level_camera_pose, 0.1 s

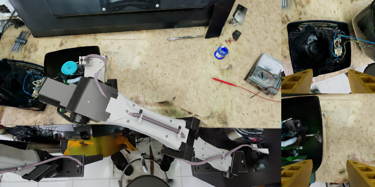R -117 518 199, -2 78 62, 100 0 3, 49. L -495 514 240, 24 93 29, 95 -17 -25, 50. Camera 735, 1 95 31, 100 -1 0
R471630300498578562600500503049 L376628310524593529595483475050

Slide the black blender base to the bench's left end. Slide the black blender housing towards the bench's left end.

done
